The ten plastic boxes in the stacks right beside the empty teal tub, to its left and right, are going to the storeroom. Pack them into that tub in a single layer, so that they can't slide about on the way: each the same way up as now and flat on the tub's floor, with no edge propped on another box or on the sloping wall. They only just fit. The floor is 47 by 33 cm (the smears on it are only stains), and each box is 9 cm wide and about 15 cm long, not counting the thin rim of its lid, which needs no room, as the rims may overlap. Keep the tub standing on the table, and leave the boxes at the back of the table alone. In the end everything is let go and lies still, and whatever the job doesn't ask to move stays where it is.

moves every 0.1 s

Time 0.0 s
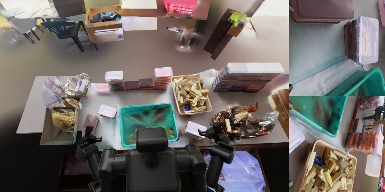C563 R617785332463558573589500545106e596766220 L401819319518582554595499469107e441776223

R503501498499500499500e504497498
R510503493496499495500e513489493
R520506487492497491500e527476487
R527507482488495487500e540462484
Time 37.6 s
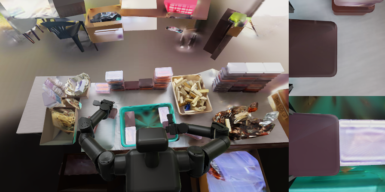C563 R558842336497598520599500512090e628743298 L411841381481598505522500598106e409744305

R500516498 L501512499
R500516498 L501510499
R500516498 L500505499500501500468
R500516498 L500500499500501500468
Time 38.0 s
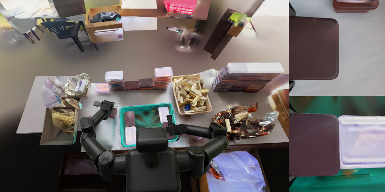C563 R558848336497598520599500512090e626746299 L412844381481598505522499597095e411745305

R500514498 L500498499500500500475
R500513498 L498500497499500500485
R499510499 L498495499499500500485e497502496
R499508499 L498490499499500500485e495500495
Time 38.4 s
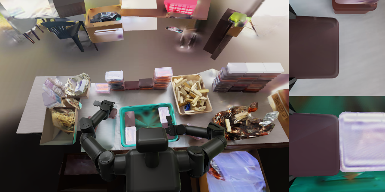C563 R558852336497598520599500512090e624748299 L412843380481598504523500597090e410745305

R500505499500499500514 L500487500
R500503498500499500505 L499486500
R500502498 L498484502
R500502498 L498483503
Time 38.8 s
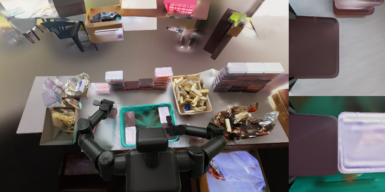C563 R558852336497598520599500513095e624748299 L412838380481598504523501597090e408743303

R500496498 L499483502
R500490498 L500483502
R501482499 L504478501
R501476501 L507474501
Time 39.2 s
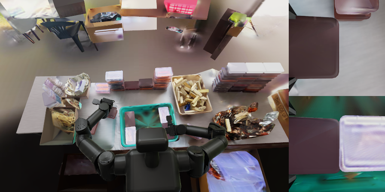C563 R558848335497598519599500513095e626746299 L413832379481598503522501597090e405741302

R501474502500500500512 L515472500501504500490
R501474502500500500512 L520471498501506500490
R501474502501500500509 L528471496501510500490
R501473502 L533472495501513500490
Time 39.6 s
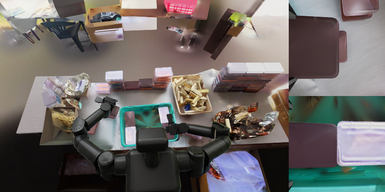C563 R558838335497598519599500513106e629741298 L423821377482598506532500595090e402737301

R503474501 L537472494501515500490
R505474502 L537472493501516500490
R511474501500499500500 L537472494501516500490e498482507
R515473501500497500500 L537472494500516501490e499480509
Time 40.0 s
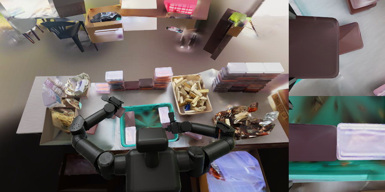C563 R560828335497598519599500514106e633735295 L438811374484598509552501585090e400733301

R524473500501493499500 L536470495501517501490
R530473499501489500500 L538470495501517500490
R537473500501486500500 L539472494501517500490
R541473501501484499500 L539472495501517500490e506480514
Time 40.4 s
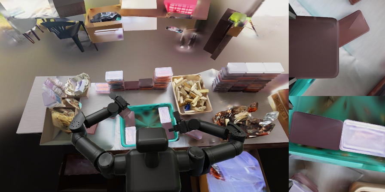C563 R572818333493598518595501532106e640724288 L453801371486598513570501571090e402728305

R542473501501483499500 L539472494501517500490e508477516
R541472501502482499500 L538470496502517501490
R538474500502483499500 L536472496501515500490
R534476500501485499500 L533476495501514500490
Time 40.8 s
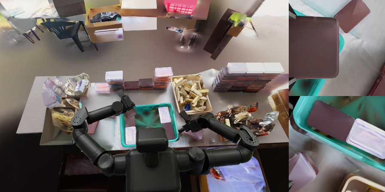C563 R587808332489598516583501556106e644714279 L468791368489598516584500554090e405722310

R520486501501493499500 L518484498501508500490e507484509
R507494503 L507493500e503487505
L499496503
L500498502
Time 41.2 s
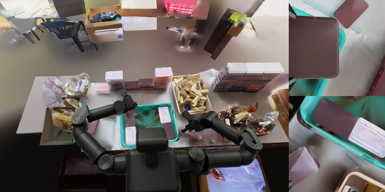C563 R591806333489598516581499558106e645712276 L471789368490598517587500550090e406718312

L500499502
L500499501
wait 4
R501501500e500500499
R503503504501500501500e500500499
R506505508502500501500e500500498
R511508512503500501500e500500497
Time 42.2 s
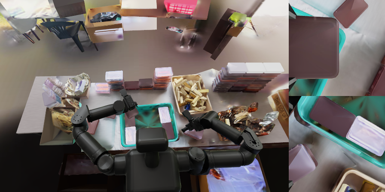C563 R592807335487597519581499559106e645712275 L471789368490598517587500550090e406718312

R514510514504499501500e501500496
R517511515505498501500e501500495
R518512515505496501500e501500494
R520513514505495501500e501500494
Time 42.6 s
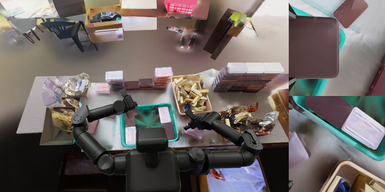C563 R598811342484595526578496563106e645712273 L471789368490598517587500550090e406718312

R521513511504493501500e501500494
R522513506503491500500e501500493
R522513502502489499500e501501493
R521514497501487498500e501501493
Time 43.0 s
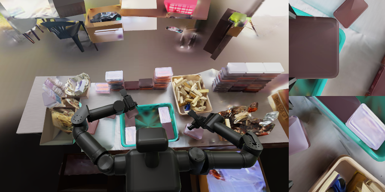C563 R605816345480594527567493574106e645712271 L471789368490598517587500550090e406718312

R521514492499486498500e501501493
R520514486497486498500e501500493
R521513482496486497500e500500493
R520513479495485496500e500500494
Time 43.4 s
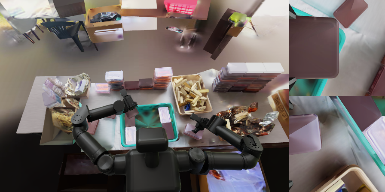C563 R613821339478596519549494587106e646712268 L471789368490598517587500550090e406718312

R519513477494486496500e500500494
R517511478494488496500e500500495
R515509480495491497500e500500495
R511506485496493498500e500500496
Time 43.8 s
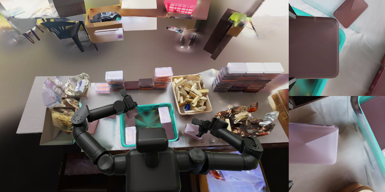C563 R619825331480598508533499594106e646712267 L471789368490598517587500550090e406718312

R508504490497496498500e500500498
R504502496e500500499
R502501499
hold
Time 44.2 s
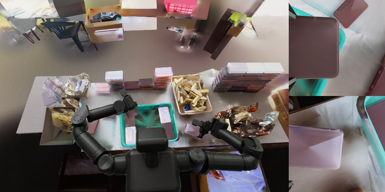C563 R620826330481598506531500595106e646712266 L471789368490598517587500550090e406718312

hold
hold
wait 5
L504510503500502500490e504505503
L516536507501508500490e515517509
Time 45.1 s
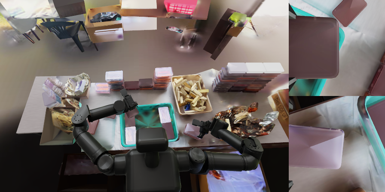C563 R620826330481598506531500595106e646712266 L473791370491598519588499548090e408720313

L530570506501515500490e528534514
L540596494499520501490e539548514
L544604479497522501490e543552509
L540593468495521501490e540547503
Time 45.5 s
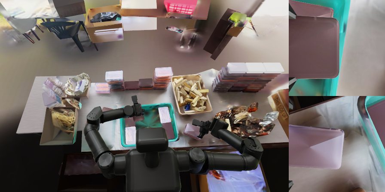C563 R620826330481598506531500595106e646712266 L488825369496597523598499521090e421735318

L526563472495514501490e527532499
L511528485497505500490e512515499
L502508496
hold
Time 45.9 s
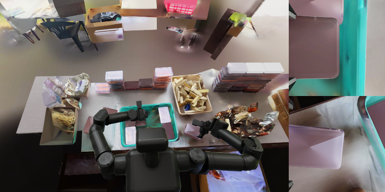C563 R620826330481598506531500595106e646712266 L493836364498598520599500513090e427742318

hold
hold
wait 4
R498505501500502500500 L499503504
R496510502 L499505509
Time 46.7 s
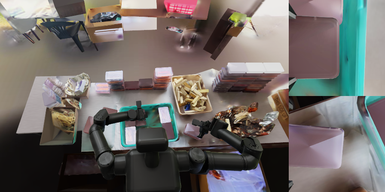C563 R620827330482598507532500595106e646713267 L492837365498598520599500513090e427742318

R495512502500503501500 L499508509
R495513502500503500500 L500509508
R495513501500503500500 L500510506
R494513501499503500500 L501511505
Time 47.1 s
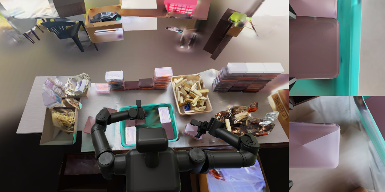C563 R618832332482598508537500593106e645715272 L492841368498598520599499513090e430743319

R496513501499503500500 L501513503
R496513502500503500500 L501513501
R497514501 L501514499
R497514500 L501514498
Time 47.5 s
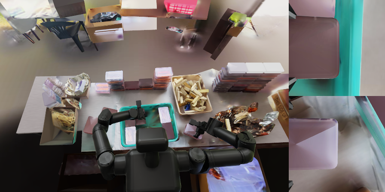C563 R617837333482598508540499592106e644717276 L492846369498598520599499513090e433745319

R497514500 L501514498
R498514499 L501513498
R499513498 L501511498
R499513498 L501510498
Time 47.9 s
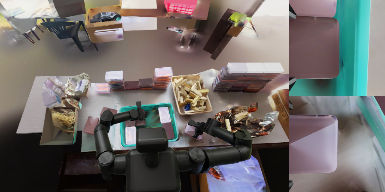C563 R616842333482598508540499592106e643719279 L492850369498598520599500513090e435747318

R499511499 L501508499
R499508499 L501506499
R500503499500500500468 L501503499500501500514
R500500498500500501468 L502502498500501500505
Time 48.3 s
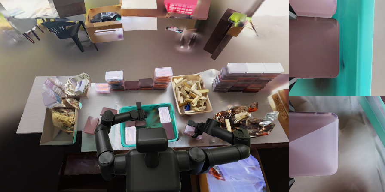C563 R616844333482598508539500592095e643720281 L492852369498598520599500513094e436748318

R499499499500500501475 L502501498
R500499499500500500486 L501501498
R500494499500500500485 L498499498499499508500
R500489500500500500485 L495498497498497515500
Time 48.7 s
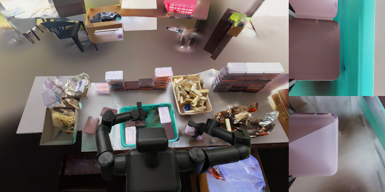C563 R616843332482598507539501592090e643720280 L490852368490598519599508514095e439748319

R500485502 L495496498498497517500
R498484504 L492495499498497518500
R496485504 L490496499499497514500
R495485505 L492498499499498508500
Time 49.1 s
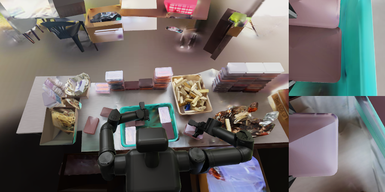C563 R615838332482598507539501592090e644718277 L487851367469594515594528518095e447749320

R494485505 L489499499499499504500
R494485505 L488500499
R492486505501501500490 L486500498
R491487506501502500490 L486500499
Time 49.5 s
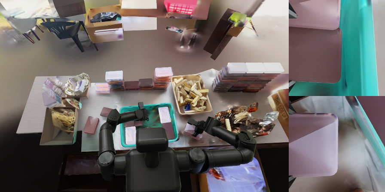C563 R613833333483598507540501592090e644716276 L484851367467593515594530518095e445748320

R489488507501502501490 L489500499
R490489507501502501490 L491499500
R490489507501503500490 L494495501501501493500
R489489507501503500490 L498491502502503486500
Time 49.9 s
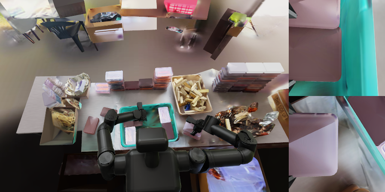C563 R609829335483598508544501590090e644716276 L483850366474595516596523516095e439747319

R487490508501503501490 L500487504502503482500
R487490508 L501486504502503482500
R482486510501504500490 L494483502502502489500e469493491
R476483512501507500490 L487481499501501497500
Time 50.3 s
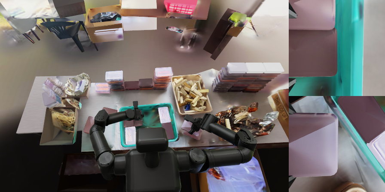C563 R604825337483598509550501587090e644716279 L482844367494598520599504513095e425743316

R463474518501509501490 L473476494500501500512
R456468521501512501490 L461471491500502500512
R451464525503512501490 L451466493500502500509
R453465525502512500490 L450465492500503500500
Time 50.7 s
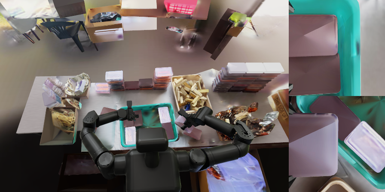C563 R587814343485598511565501576090e641716289 L468834363495598519599504510106e411736311

R457468522502512500490 L454468494
R461470522502511500490 L458471494501502499500
R479483513501506500490 L476482497
R493493508 L490492501
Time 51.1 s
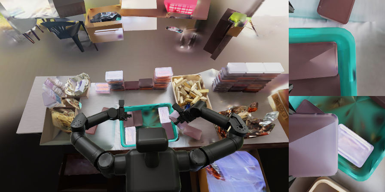C563 R575805348487598514574500568090e637716298 L454825361496598520600503508106e400729303

R501499502 L501498500
hold
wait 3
L497499502e499499500
L489500506502501500500e497496498
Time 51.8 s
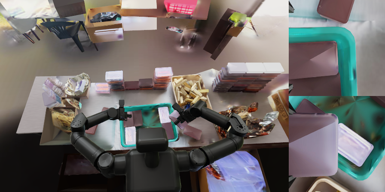C563 R575805349487598514574500567090e637716298 L454825361497598520600502506106e400728303

L477501512504502500500e493492495
L464501514506503501500e489489491
L454500516507504502500e487487487
L445499514506504502500e485485484
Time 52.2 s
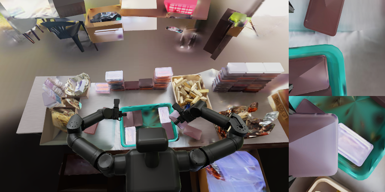C563 R575805349487598515574500567090e637716298 L441825367498596529600502500106e396724299

L437499510505505501500e484484482
L431498504504505502500e483484478
L426498496502504502500e483485476
L427498488499504502500e485486475
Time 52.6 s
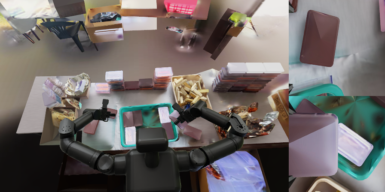C563 R575805349487598515574500567090e637716298 L415825366500594533600503491106e390718290

L427499480497504502500e486488474
L432499474496503501500e487490473
L437500468495501500500e488492473
L445500466495501499500e490494475
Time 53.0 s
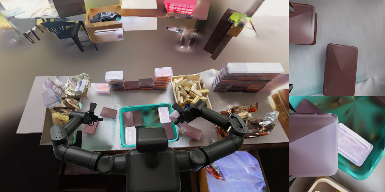C563 R575805349487598515574500567090e637716298 L390825355502596527599503485106e385715281

L453500466495500499500e492496478
L462501469495499499500e494498482
L473501476496499499500e496499487
L484500486497499500500e498500493
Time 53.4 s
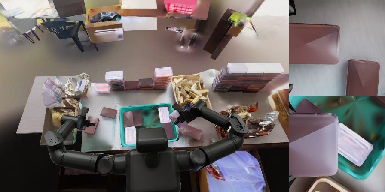C563 R575805349487598515574500567090e637716298 L377826344503598520599500484106e383714274

L493500494e499500497
hold
hold
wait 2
R495502503500501501490e498501504
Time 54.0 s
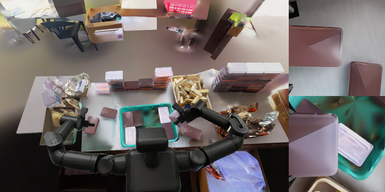C563 R575805349487598515574500567090e636716299 L376826343503598520599500485106e383714273

R481508511501503503490e492506513
R463516521501506505490e483512526
R448525526500510506490e473518537
R440533528500515505490e464524542
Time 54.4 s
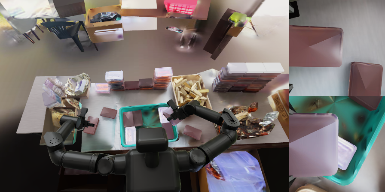C563 R559811359482596520582504557090e628721309 L376826343503598520599500485106e383714273

R438539526499518503490e456528542
R439544521497520501490e450531539
R445545515496521498490e446532533
R453543507496520496490e447530525
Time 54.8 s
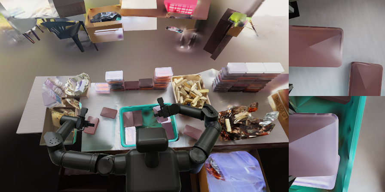C563 R536826369488597522596505529090e610732323 L376826343503598520599500485106e383714273

R462538500496517495490e453526517
R473530496496513495490e462520511
R484519495497508496490e476513506
R494509497499503498490e489506502
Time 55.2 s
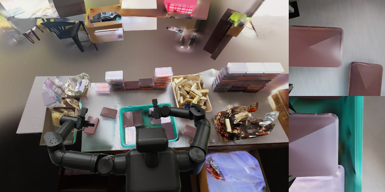C563 R527836368497598520599500513090e596739327 L376826343503598520599500485106e383714273

R498504498
R500502498
R500502498
R500502498
R500502499
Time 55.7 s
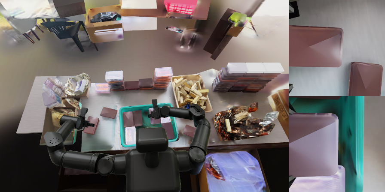C563 R527836368497598520599500512090e596739327 L376826343503598520599500485106e383714274

hold
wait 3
R499503504 L500505502
R499506508 L499510504
R499508510 L500513504500501500500
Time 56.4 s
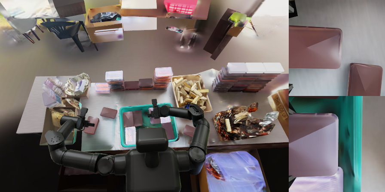C563 R526838370497598520599500513090e594740328 L376828344503598520599500485106e383714276

R499509509 L500514503
R499510507 L501514503499502500500
R500512505 L500514503
R500513503 L500514504
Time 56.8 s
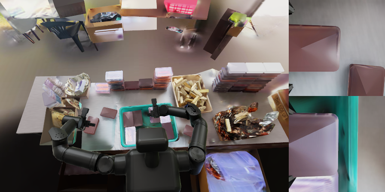C563 R526842373497598520599500513090e590741328 L375833346503598520599500484106e385716280

R500513502 L500515503
R500513500 L501515502
R501513500 L501515501
R501514499 L501515501
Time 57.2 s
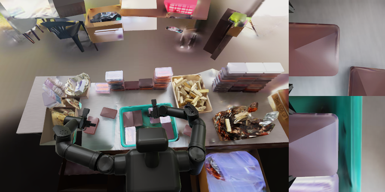C563 R526847373497598520599500513090e588743328 L375839347503598520599500484106e387719284

R500514500 L501515500
R500512499 L501514500
R500509500 L501513499
R500507500 L502511500
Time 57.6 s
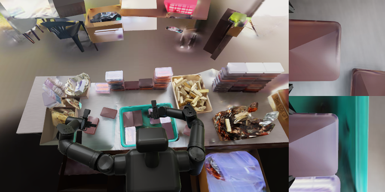C563 R526852373497598520599500513090e586745327 L375844347503598520599500484106e388721287

R500506500 L502509500
R500504500500500500514 L502504501500501500468
L502500501500501500468
L501498501500501500475
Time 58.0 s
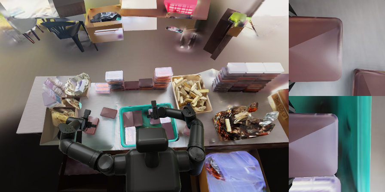C563 R526853373497598520599500513101e584746327 L375845346503598520599500483091e389722288

R501500500500500500495 L501497501500500500485
R504499500501502492491 L501493501500500500485
R507498500502503485492 L502489502500500500485
R505498499502503483500 L504486503
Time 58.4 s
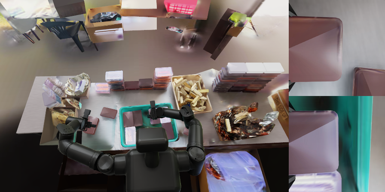C563 R528852373512597521599486510094e581747327 L375843346503598519599500483091e388721287

R509499500502504482500 L505485503
R511499500502503487500 L507485502
R510500499501501492500 L509486502
R512501500500501496500 L511487502
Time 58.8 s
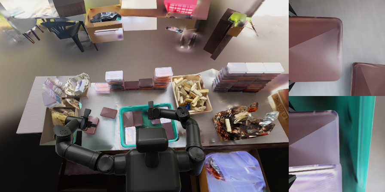C563 R531852373527593523595470506094e576747328 L378838345503598518599500483091e386718284

R512501501 L511487503
R515501501 L512488502
R516500502e511503497 L513489502
R512500501e509504497 L513489502501499499490
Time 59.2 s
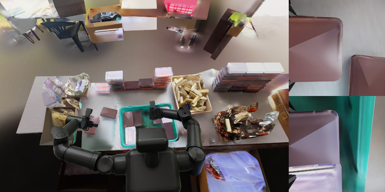C563 R535852374528593523595470506094e579747327 L382835345503598519599500483091e385716281

R508501500 L513489502
R504496500499499507500 L513489501
R501491501498497514500 L513490501
R500487503498497518500 L513490502501499500490
